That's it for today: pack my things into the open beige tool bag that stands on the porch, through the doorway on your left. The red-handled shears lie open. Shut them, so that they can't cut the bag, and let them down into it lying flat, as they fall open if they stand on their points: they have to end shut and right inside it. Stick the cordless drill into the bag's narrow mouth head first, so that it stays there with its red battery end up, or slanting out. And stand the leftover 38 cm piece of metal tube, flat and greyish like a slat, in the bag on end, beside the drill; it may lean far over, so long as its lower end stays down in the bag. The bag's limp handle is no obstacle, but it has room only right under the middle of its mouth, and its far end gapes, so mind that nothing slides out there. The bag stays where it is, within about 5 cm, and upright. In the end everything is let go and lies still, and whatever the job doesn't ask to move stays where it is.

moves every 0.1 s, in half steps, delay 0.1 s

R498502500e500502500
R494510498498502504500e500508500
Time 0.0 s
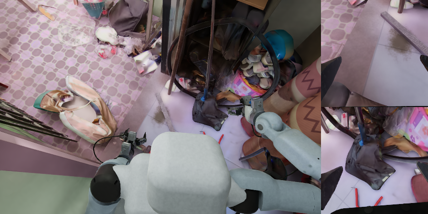C570 R599765352490582557598498520102e649670237 L464808329518559578598499478102e427729190

R488522493498504508500e502514502
R484532491495508512500e502522504
R477542487493510516500e502530506
R469550487493510518500e504536510
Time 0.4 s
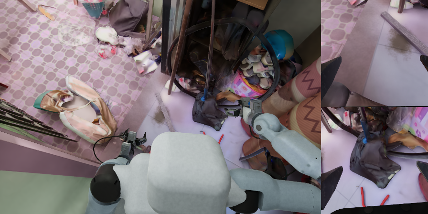C570 R596770351487582555599505516102e649673238 L464808329518559578598499478102e427729190

R461560482491510520500e503540514
R451566480489512522500e501544520
R445572477487512521500e501548526
R435576471485510521500e499548532
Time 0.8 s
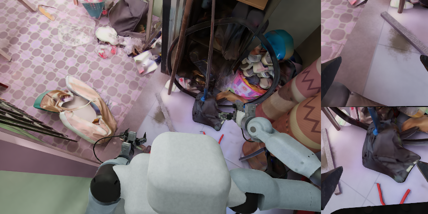C570 R587782347479583551598521507102e650681242 L464808329518559578598499478102e427729190

R431580467483510521500e498546540
R428580463481508519500e496544548
R428582457481508515500e494542554
R428582451479506511500e491538560
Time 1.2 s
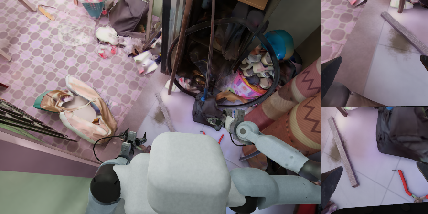C570 R573798340469585543594535497102e649690250 L464808329518559578598499478102e427729190

R435582443478504507500e489532566
R445578443478502503500e485526569
R459578438478500499500e483518569
R475574437480500495500e481510571
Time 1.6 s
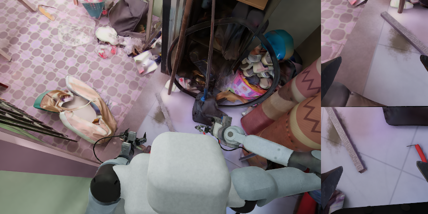C570 R560814329466589530591539488102e646697263 L464808329518559578598499478102e427729190

R495572436480498489500e481502571
R513566439481496485500e479496573
R531560445483498483500e477490569
R548554452487498479500e477484565
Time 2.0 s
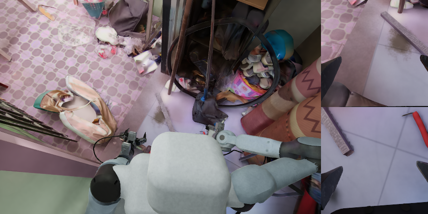C570 R559828316473595517594530484102e642697277 L464808329518559578598499478102e427729190

R562548457489498477500e475482561
R570538465491498478500e475478557
R575530473493498476500e478476549
R575522481493498478500e480478543
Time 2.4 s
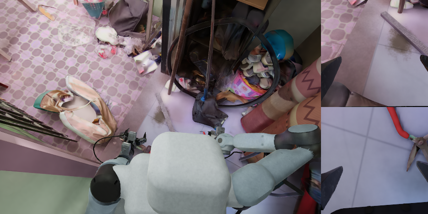C570 R570837308487599509597514482102e638694289 L464808329518559578598499478102e427729190

R569514487495498482500e482478535
R562508495499498484500e485480527
R546506496499498488500e489486520
R528502499498500492500e493492512
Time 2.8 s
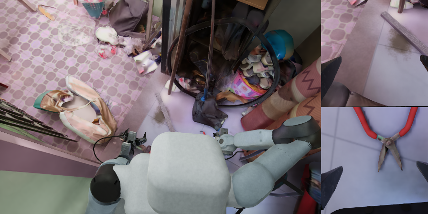C570 R583839305499600506599502483102e634690295 L464808329518559578598499478102e427729190

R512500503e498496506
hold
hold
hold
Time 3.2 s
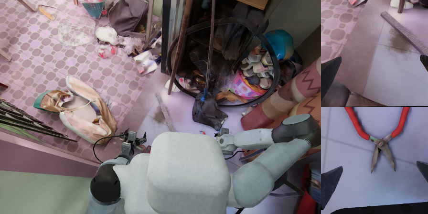C570 R585840305502600506599499483102e633690297 L464808329518559578598499478102e427729190

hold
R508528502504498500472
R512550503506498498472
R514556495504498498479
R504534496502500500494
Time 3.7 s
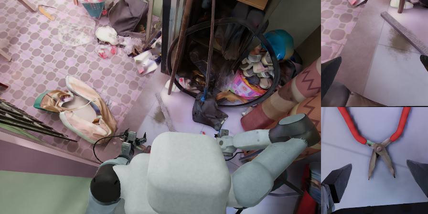C570 R586845306502600509599499484077e632693298 L464808329518559578598499478102e427729190

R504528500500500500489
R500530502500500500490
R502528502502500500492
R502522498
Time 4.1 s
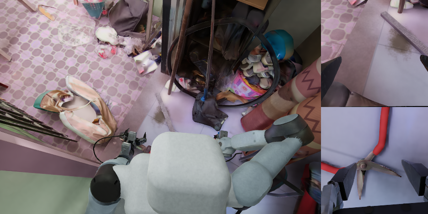C570 R587851306502600510599499484065e630698299 L464808329518559578598499478102e427729190

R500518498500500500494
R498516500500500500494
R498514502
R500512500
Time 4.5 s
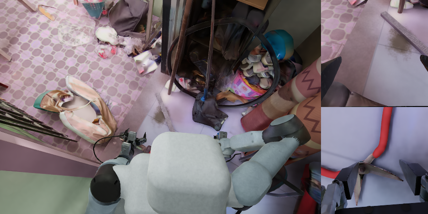C570 R587855306502599510599499484059e629701300 L464808329518559578598499478102e427729190

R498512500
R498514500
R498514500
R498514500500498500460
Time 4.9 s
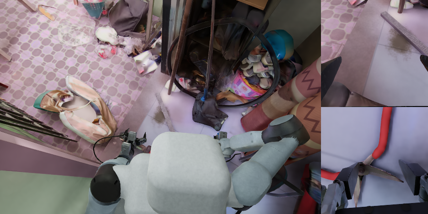C570 R588855306502599510599499484058e628701300 L464808329518559578598499478102e427729190

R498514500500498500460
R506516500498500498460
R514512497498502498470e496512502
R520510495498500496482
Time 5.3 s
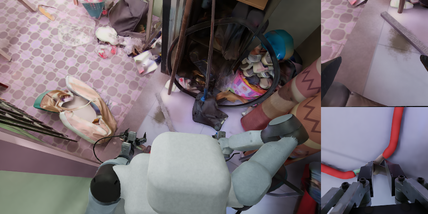C570 R585855307501599510599501485011e628702300 L464808329518559578598499478102e427729190

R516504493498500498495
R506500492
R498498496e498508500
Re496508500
